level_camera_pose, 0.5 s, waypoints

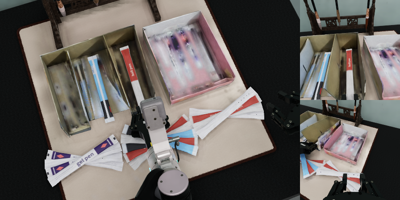R 264 852 289, -61 47 64, 72 -1 69, 28. L -14 969 311, -24 50 83, 96 -1 28, 17. Camera 1000, 0 95 33, 100 0 0
R566713322439547564572499569028 L496742328476550583596499528017

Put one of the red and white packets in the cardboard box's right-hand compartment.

L496744328475551582596499529030
